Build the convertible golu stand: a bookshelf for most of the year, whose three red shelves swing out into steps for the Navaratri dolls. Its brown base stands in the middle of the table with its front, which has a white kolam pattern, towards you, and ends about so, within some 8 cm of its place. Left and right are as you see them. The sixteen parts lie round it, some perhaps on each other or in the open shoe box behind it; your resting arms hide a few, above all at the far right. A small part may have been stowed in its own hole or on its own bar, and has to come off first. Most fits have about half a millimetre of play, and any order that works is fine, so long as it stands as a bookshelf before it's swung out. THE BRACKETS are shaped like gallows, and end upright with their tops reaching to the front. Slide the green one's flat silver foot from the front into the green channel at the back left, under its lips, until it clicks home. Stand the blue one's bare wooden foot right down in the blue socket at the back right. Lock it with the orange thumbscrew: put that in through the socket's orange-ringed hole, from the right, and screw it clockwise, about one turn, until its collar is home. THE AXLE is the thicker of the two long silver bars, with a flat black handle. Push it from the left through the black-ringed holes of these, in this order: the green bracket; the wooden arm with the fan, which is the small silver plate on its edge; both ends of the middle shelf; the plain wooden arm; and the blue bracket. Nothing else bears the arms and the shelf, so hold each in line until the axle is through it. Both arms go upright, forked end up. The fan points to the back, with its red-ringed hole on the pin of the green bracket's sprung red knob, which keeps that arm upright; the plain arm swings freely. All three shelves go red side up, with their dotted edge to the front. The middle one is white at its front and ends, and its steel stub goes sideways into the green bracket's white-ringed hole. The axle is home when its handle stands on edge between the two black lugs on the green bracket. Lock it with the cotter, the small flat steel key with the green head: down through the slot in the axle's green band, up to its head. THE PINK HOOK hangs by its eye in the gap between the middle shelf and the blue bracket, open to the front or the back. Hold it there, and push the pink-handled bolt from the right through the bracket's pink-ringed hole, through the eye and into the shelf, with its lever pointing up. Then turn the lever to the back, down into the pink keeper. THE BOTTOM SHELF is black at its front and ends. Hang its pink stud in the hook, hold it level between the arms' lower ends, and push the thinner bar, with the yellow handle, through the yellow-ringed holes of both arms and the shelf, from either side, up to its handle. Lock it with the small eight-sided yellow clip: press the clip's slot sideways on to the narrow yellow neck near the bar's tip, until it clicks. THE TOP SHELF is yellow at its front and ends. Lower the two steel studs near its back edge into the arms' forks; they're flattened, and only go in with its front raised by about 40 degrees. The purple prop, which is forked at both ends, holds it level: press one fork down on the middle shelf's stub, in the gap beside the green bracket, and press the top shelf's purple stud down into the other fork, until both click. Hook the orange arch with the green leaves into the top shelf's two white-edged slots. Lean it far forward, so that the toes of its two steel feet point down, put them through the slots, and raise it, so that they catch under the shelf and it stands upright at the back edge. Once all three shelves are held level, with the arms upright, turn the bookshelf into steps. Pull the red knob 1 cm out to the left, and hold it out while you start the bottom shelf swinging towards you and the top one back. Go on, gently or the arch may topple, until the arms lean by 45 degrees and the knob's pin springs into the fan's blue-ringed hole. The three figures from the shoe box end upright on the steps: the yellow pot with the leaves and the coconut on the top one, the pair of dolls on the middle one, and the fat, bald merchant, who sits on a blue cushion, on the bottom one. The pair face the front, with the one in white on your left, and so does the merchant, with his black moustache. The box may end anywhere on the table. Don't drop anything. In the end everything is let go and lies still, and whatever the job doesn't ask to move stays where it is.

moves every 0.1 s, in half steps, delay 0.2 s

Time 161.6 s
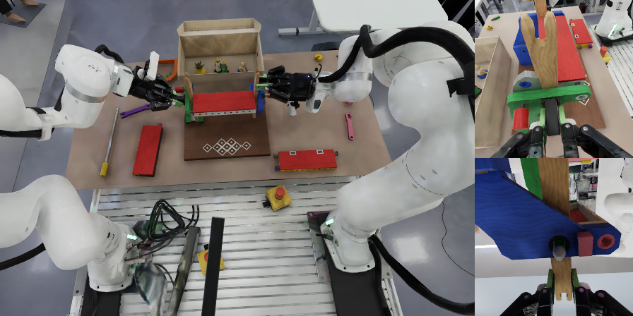C564 R513673400401486494506499400027e591592325 L452692395577563504506499400017e366596294

L512498502
L512498502
L512498502
L512498502
L512498502
L512498502
L506500499
L500500500
R500500500500500500514 L500500500500500500514
R500500500500500500512 L500500500500500500512
R502500501500500500512 L500500500500500500512
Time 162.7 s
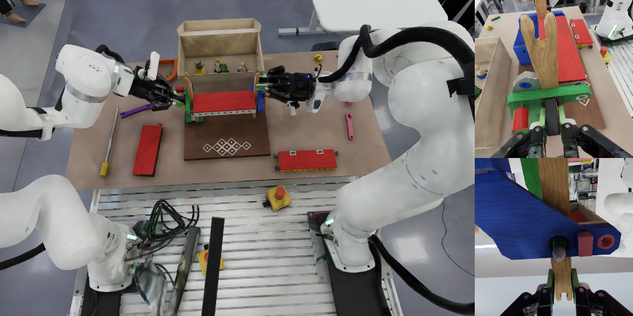C564 R513673400401486494506499400027e591592325 L452692395577563504506499400017e366596294

R502508504500502497506 L500500500500500500505
R503508503
R500504500
hold
